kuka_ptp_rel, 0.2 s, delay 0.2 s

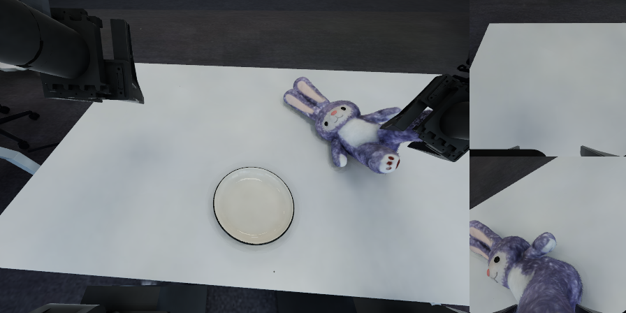R joints -14 72 48 -16 -1 23, 341 -313 132, 75 -17 -64, -45 -84 -31, 70. L joints -1 72 71 -41 0 1, 336 247 223, 74 0 -67, -2 -100 -1, 73. Camera 75 40 420, 58 1 -81, 1 -100 0

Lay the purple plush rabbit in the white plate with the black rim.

R: PTP_REL {A1 0.10, A2 -0.18, A3 -0.18, A4 0.14, A5 0.08, A6 0.06}
R: GRIP(67.1)
